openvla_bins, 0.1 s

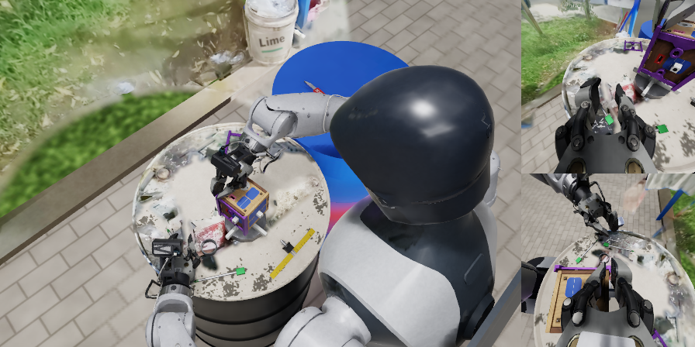R -111 56 1137, -57 82 9, -76 -56 32, 8. L -200 171 1144, -2 -72 69, 100 -1 1, 23. Camera 1192, 0 -52 -86

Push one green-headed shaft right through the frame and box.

128 128 128 128 128 128 0 128 131 130 118 128 122 50
